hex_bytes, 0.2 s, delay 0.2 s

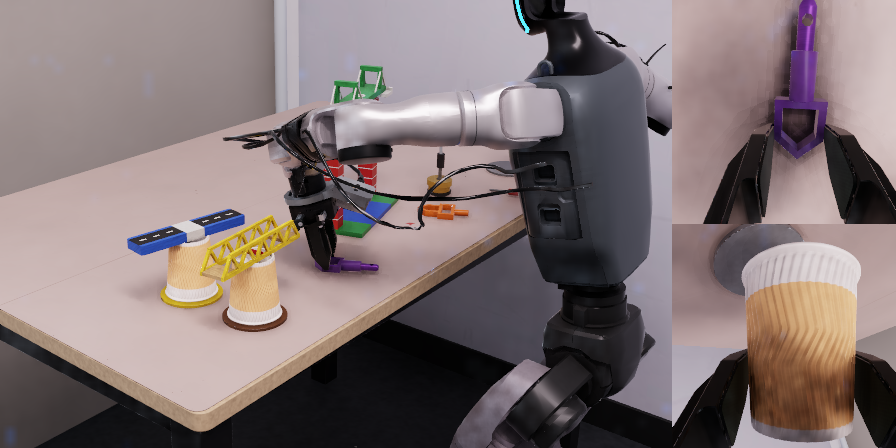R 335 465 1675, -39 72 58, -92 -28 -28, 59. L -8 546 1242, 25 97 -3, -19 1 -98, 31. Camera 564, 0 37 93, 100 -1 0

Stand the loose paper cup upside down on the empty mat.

7FC81F88C8C776F786528800800800800800800C28
